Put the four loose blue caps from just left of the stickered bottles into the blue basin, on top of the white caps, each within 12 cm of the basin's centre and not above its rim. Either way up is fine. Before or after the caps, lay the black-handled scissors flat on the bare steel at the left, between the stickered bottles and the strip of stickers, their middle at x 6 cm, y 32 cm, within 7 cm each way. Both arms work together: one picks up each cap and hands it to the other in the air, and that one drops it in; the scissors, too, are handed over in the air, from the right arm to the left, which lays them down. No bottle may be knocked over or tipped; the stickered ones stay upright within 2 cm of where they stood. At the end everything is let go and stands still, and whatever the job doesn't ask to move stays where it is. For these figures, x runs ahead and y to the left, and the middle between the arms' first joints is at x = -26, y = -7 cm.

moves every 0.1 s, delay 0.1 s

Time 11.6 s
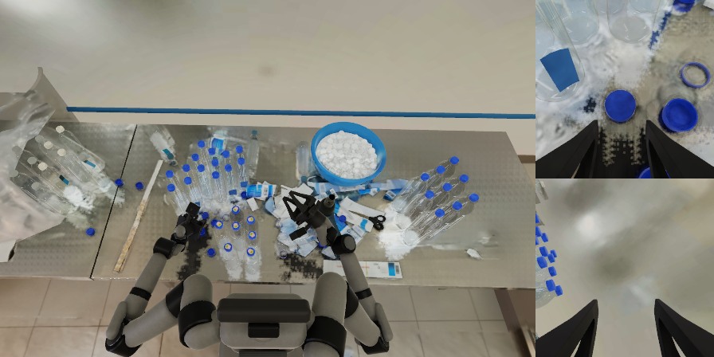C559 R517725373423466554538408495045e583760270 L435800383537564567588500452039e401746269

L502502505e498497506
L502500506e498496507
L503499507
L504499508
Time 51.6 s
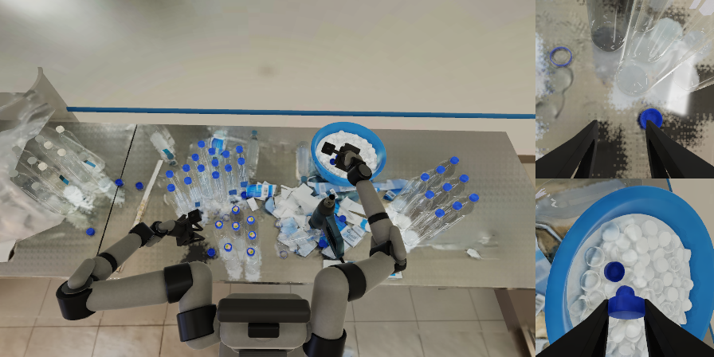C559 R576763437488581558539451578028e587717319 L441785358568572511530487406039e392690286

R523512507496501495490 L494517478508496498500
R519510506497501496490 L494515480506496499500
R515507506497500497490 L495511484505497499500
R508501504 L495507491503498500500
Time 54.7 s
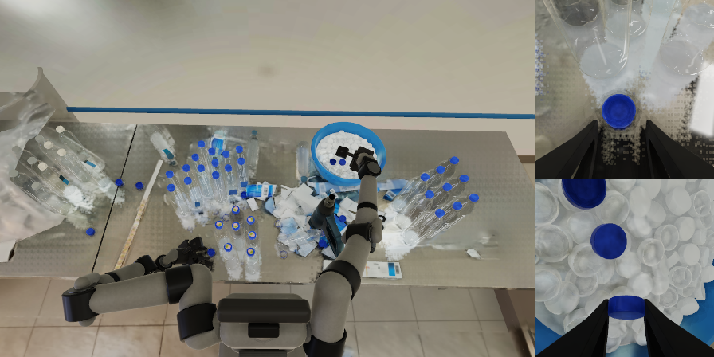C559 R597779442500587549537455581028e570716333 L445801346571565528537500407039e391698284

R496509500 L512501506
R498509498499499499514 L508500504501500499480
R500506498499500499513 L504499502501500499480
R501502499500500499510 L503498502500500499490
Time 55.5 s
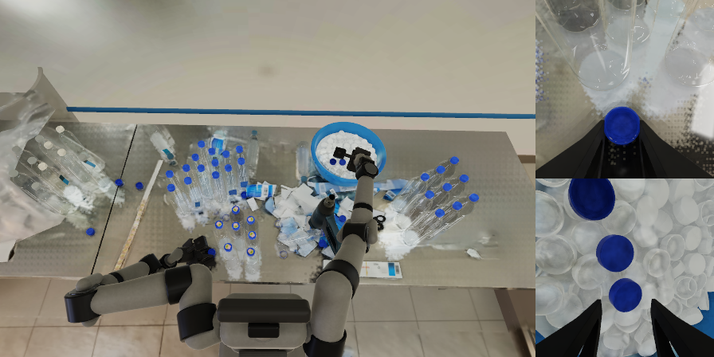C559 R595781442499588548536455582040e569717333 L448801348571564529537500407028e391701284

R495487499 L499493499
R497476497 L498489498
R491464492505501502500 L497477498
R472458490509500505500 L494467499500500498490
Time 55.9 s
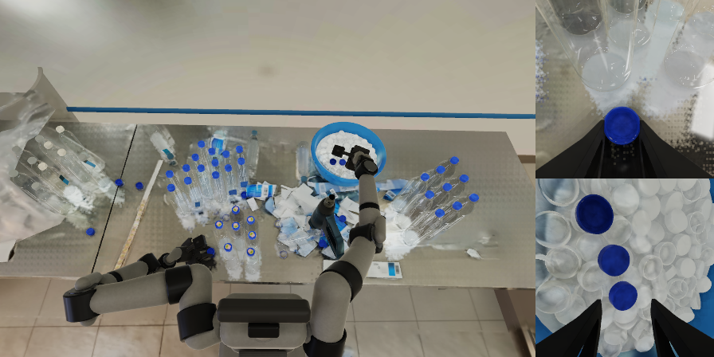C559 R591775442498587550536454581040e575714329 L447799348571564528537500407028e392697284

R462462489509498506505 L493461501501500497490
R463470488508498507505 L494460501500500497490
R463473487508499508500 L497459503500501496490
R461472488508498508500 L498458505500501495490
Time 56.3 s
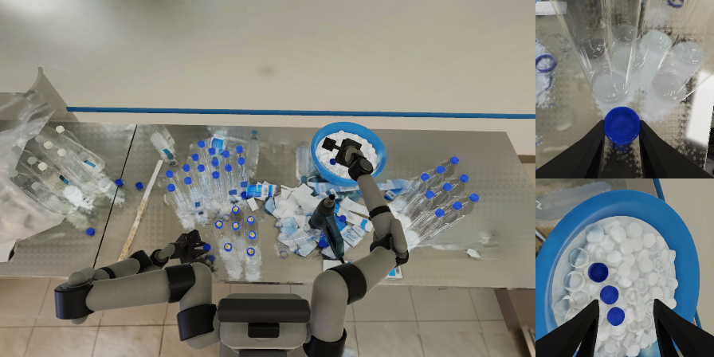C559 R574756439488577562539446575044e587710320 L445784348574561529538498408028e394684284

R458469489508497509500 L500458505500500494490
R459469489509497509500 L502458505500500494490
R459469487510497510500e508511490 L503459507500500494490
R458471485510496510500e506516491 L505459509500500493490
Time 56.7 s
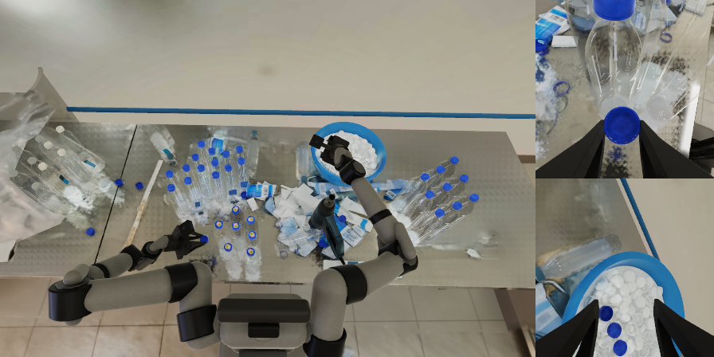C559 R555741435475565572543441568044e592710315 L446768350579555529538494408028e398673282

R457475482510495511500 L508460510500500492490
R457478479509494512500 L510460511500500492490
R464480480510495511500 L514463514501500492490
R470482481510495510500 L516466516500500493490
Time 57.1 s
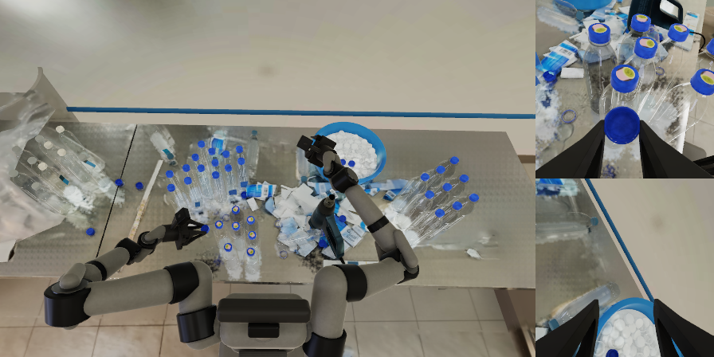C559 R537727429461547579548437561044e594715312 L449753354584545530539489408028e400667279

R473492480509494510500 L520470517500501492490
R474497480509494509500 L523472519501501491490
R484503486504496506500 L517483511500501494490
R484503485505495506500 L517482511500501494490
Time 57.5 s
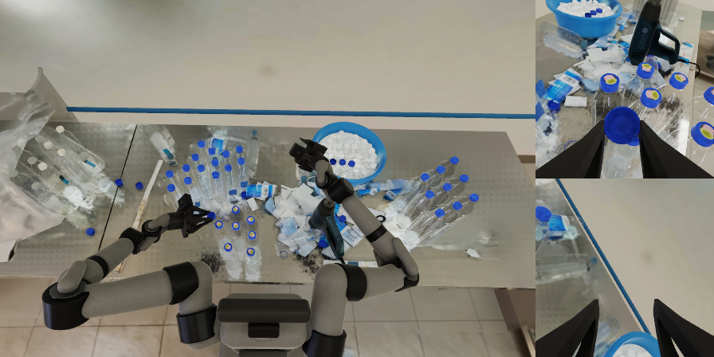C559 R526722421450530581551434556044e595721308 L455742361588537531538485409028e400668279

R480499482509494508500 L521479516500500493490
R483503484506495506500 L518481513501501494490
R484508484505496505500 L517482512501501494490
R480504481509495507500 L519480517500500492490
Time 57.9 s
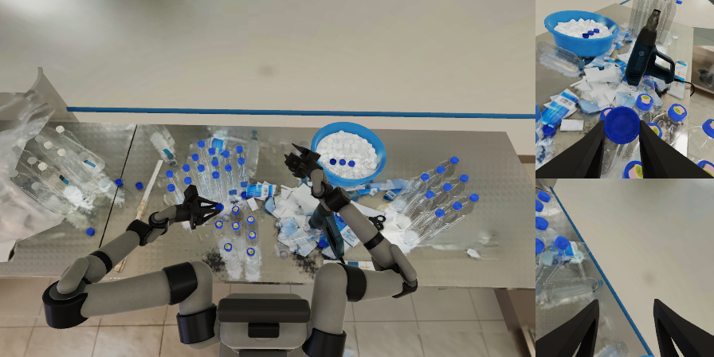C559 R519720415442515580553433552044e596727304 L462736367591529530536481409028e397672280

R483504484506495506500 L515482514501500494490e493517503
R484508484505495506500 L515483514500500494490
R479503479509493507500 L517479519501500493490
R482504483506494506500 L515478516502500494490
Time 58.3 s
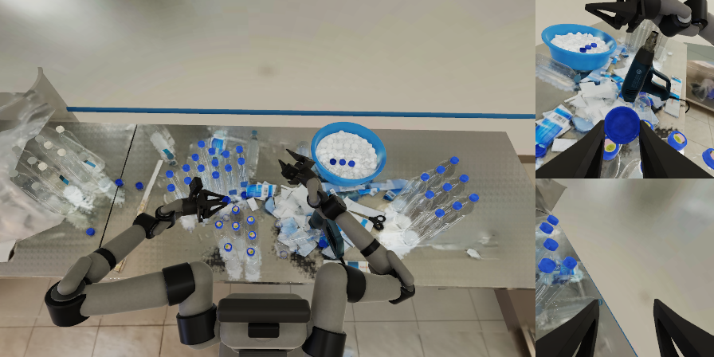C559 R513720409436502576555431548044e595731302 L469730372593521529534477409028e395678282

R482507483505495507500 L514483515500500493490
R479503479509494508500e494513495 L517481520500500491490
R483505483505495506500e496507498 L514483514501500493490
R485505484505495506500 L512489511500500494490
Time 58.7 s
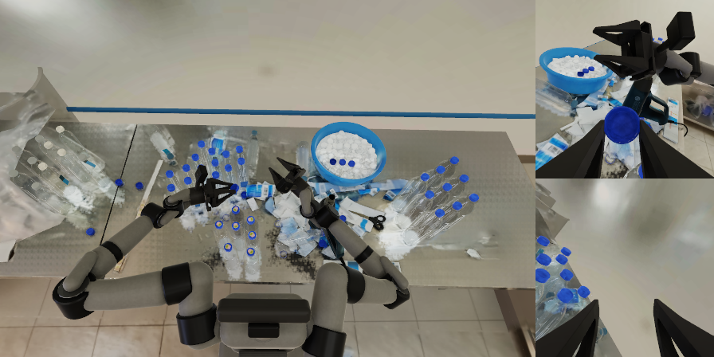C559 R505721401429488570557432546044e593737299 L476722378595511529531475408028e393687287

R482502480510494508500 L511491514499500493490
R476506475509492510500 L515490516500501491490
R481509480506493508500 L513495513500500493490
R486504484506495506500 L510498511500500495490
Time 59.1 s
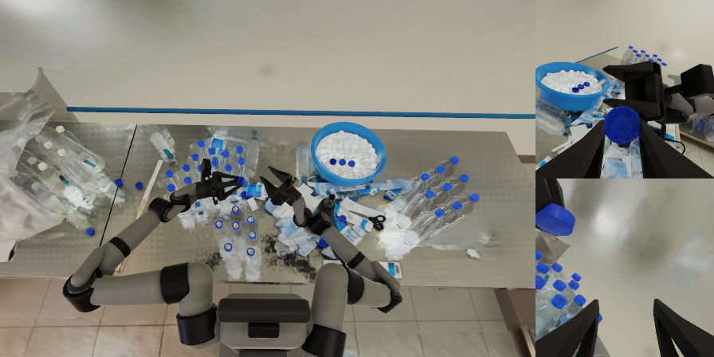C559 R498722392425473561559432543044e589743298 L481719383596501528527471408028e393695291

R492502491503497504500 L505500507499500497490
R492503492502497504500 L504500506500500498490
R492503492502497503500e489515495 L504500506500500497490
R491503491502497504500e488516494 L504501507
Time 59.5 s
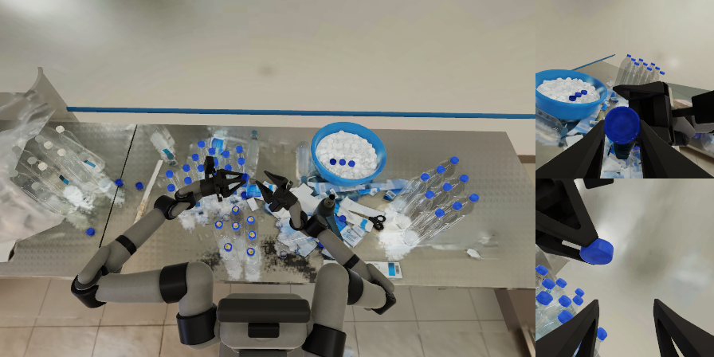C559 R494722389424466555561432541044e586747297 L484718385596496528525470408028e394701294

R493503492502498503500 L503501506499500498490
R493502493502498502500 L503500505
R494502493501498503500 L503500505500499499490
R494503494501498503500 L503500505500499498490
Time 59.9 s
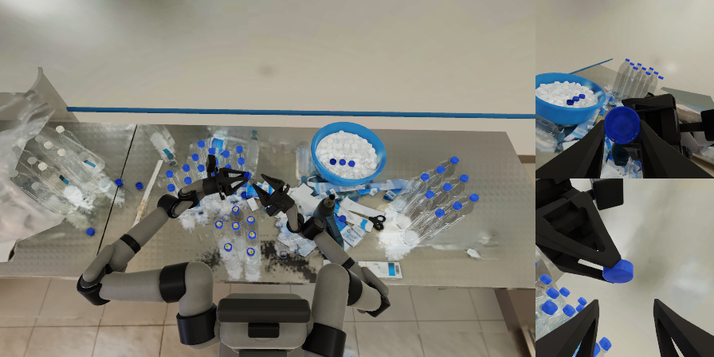C559 R492722386424462552562432540044e583751296 L485719387596494527524468408028e394705296

R494503494502498503500 L502500505
R496502496e491511495 L501501503
R498502498e493509495 L500502502
R499502499 L499502501
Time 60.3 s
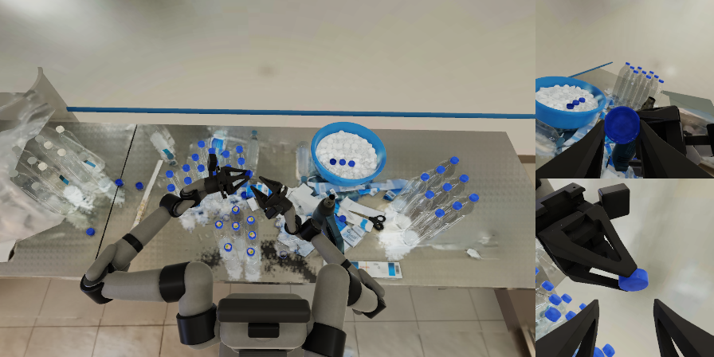C559 R491723384424459550563433540044e581754295 L486718388596492528524468408028e395707297

R498500498 L499501501
R498500498 L499501501
R498500498 L499501501
R498500498
R498500499
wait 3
R494492505
R487483512
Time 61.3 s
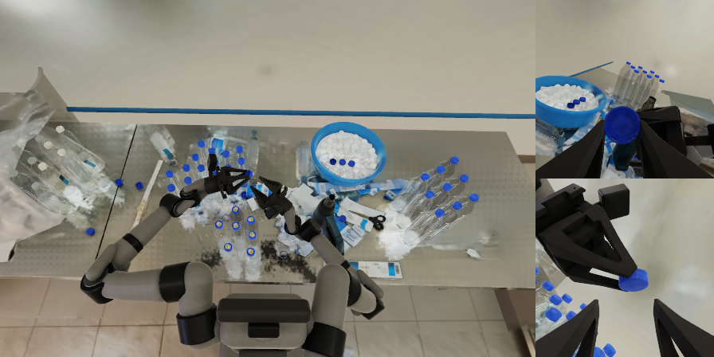C559 R490723384424458550563433540044e580755295 L486719388596492528524468409028e395707297

R487483513
R490489510
R493497507
R495498505
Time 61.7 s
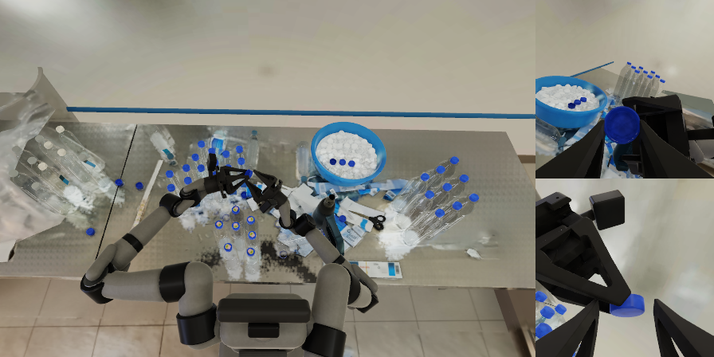C559 R485718387424458549563434540044e577755299 L486718389596492528524468409028e395707297

R498498504500500499475
R499498502499500500475
R500497502500500500487
R499498500500500500492
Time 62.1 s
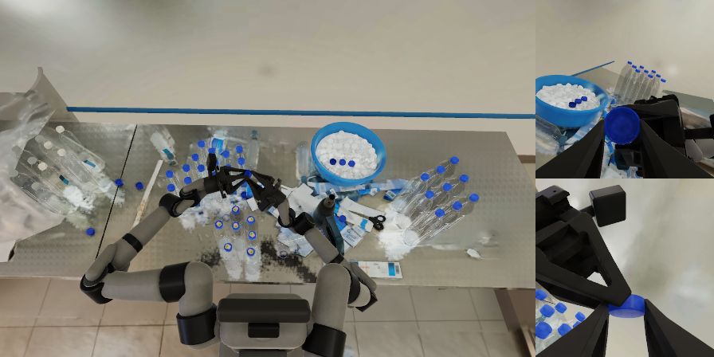C559 R485718389424459550563433540028e576755300 L486719389596493529525468409028e395707297

R499498500500500500492
R499498500500500500492
L500500500500501499514
R500498500 L501500499500501499513
L502499499500501500510
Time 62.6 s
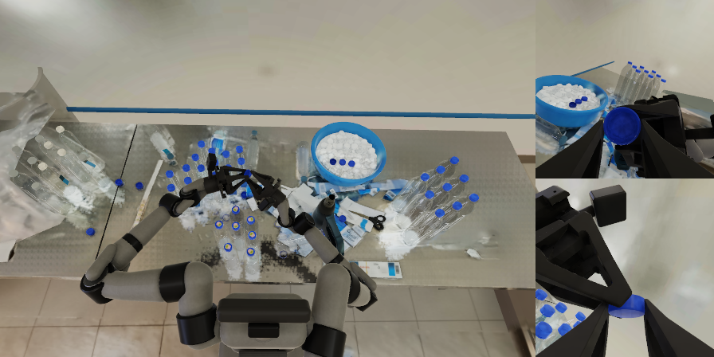C559 R484718388424459550562433540028e576755301 L486719389596492528525468409034e395707297

R501501501
R501501501
R501501501
R511506503497502499490 L493502495501501500500
R521511504494505497490 L487503491501502500500
R528515512490508493490 L494508485504505501500
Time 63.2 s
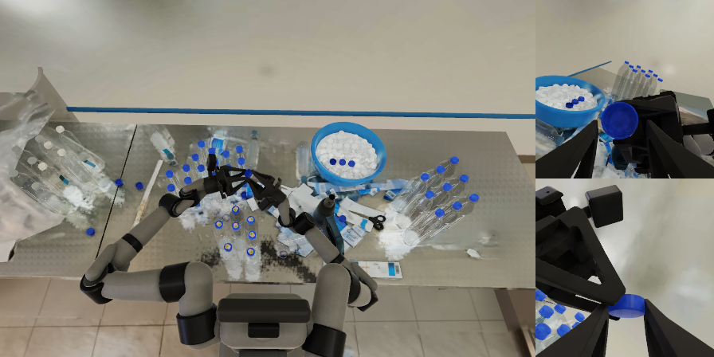C559 R488718389425461553563433540028e578753300 L484720387596493526523468408039e395707297

R527517518487509491490 L507510479506509501500
R527515521487510490490 L514511475507511501500
R525514521487510490490 L514511476507511501500
R525512521487510490490 L514511475506511501500
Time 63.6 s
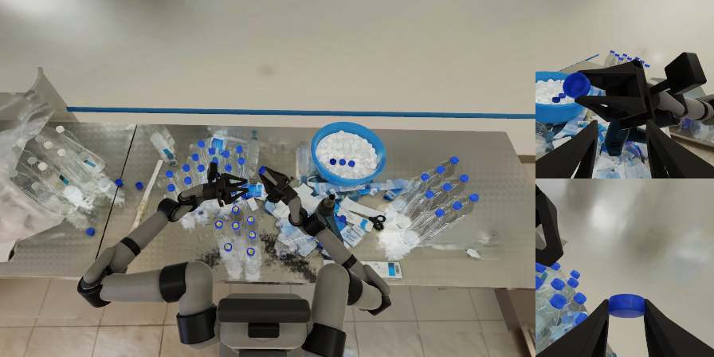C559 R497724397429479568561434544028e585749297 L486724379599495514512476404039e394707295

R525510522487509490490 L513511475506511501500
R525510521487509491490 L513511475507512501500
R526510521487509491490 L513511476507512500500e502518501
R526509520487508491490 L509505486504506499500
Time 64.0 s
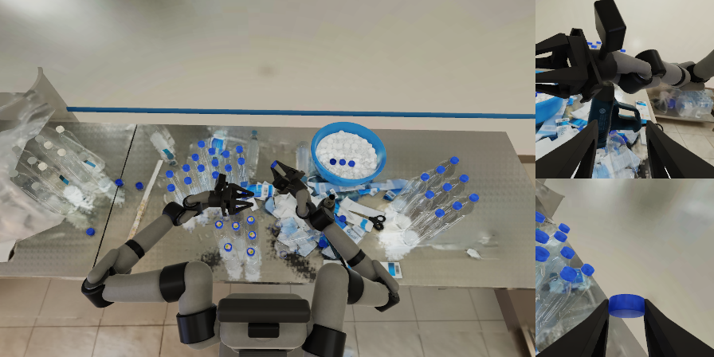C559 R508729406439502579560436548028e589743299 L492730369600498497496485401039e395711296

R528509520487508491490e510474512 L503500496
R528509520488509491490e509473513 L500497500
R531511521488509490490 L500496501
R529511518487507492490 L500496501
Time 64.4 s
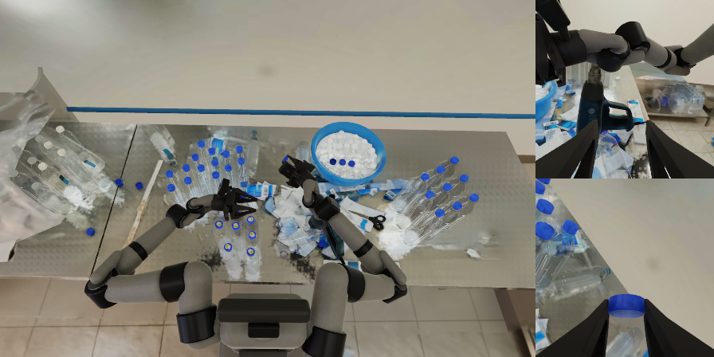C559 R519733415451524584558438552028e592734304 L493731366600496493492486401039e395714296

R530511517487507492490 L500497501
R531511517489507492490 L500498501
R531510516490507493490
R530514514489506494490
